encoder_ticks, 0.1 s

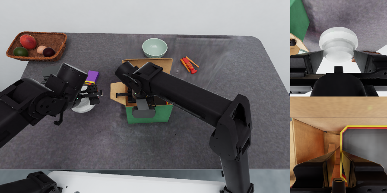R joints 47 122 107 -59 14 -138, 349 20 112, 33 5 -94, 8 -100 -2, 13. L joints -29 68 64 -55 -22 -35, 285 218 216, 58 8 -81, -18 98 -3, 72. Camera -18 5 717, 53 -1 -85, 2 -100 3
2581,3433,3261,1379,2207,476,13,1721,2826,2780,1424,1797,1647,72

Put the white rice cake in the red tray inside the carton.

2581,3430,3260,1372,2216,476,14,1721,2826,2780,1424,1797,1647,31
